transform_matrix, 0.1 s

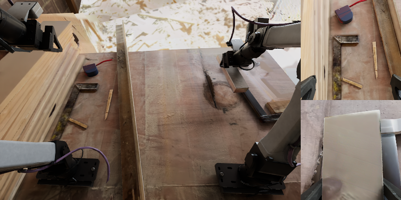R 478 -342 98, 52 7 -85, 12 -99 -1, 54. L 282 347 318, 52 1 -85, 0 -100 -1, 89. Camera -83 3 562, 59 4 -81, 4 -100 -2
right matrix: 0.848 0.115 0.517 0.478 0.093 -0.993 0.069 -0.342 0.521 -0.010 -0.853 0.098; gripper: 0.054
left matrix: 0.855 0.004 0.519 0.282 -0.004 -1.000 0.014 0.347 0.519 -0.014 -0.854 0.318; gripper: 0.089

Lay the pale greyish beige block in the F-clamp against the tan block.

right matrix: 0.763 0.169 0.624 0.478 0.133 -0.986 0.105 -0.406 0.633 0.003 -0.774 0.126; gripper: 0.014
left matrix: 0.854 0.003 0.521 0.282 -0.004 -1.000 0.013 0.347 0.521 -0.014 -0.854 0.318
